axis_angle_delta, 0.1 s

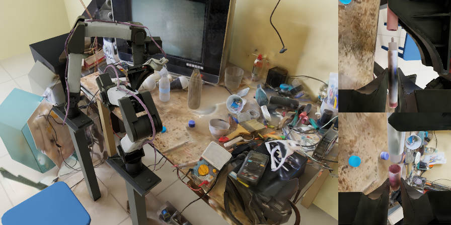R 193 -95 165, 89 8 -45, 46 -16 87, 16. L 204 -9 190, -40 -56 -73, -82 -12 55, 14. Camera -392 -822 894, 54 55 -64, 71 -70 0

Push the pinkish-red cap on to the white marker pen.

right position: 0.0 0.7 0.0; rotation: 0.99 0.11 0.02 1.1; gripper: 0.0
left position: -0.1 -1.3 -0.3; rotation: -0.27 0.96 -0.02 1.7; gripper: 0.0
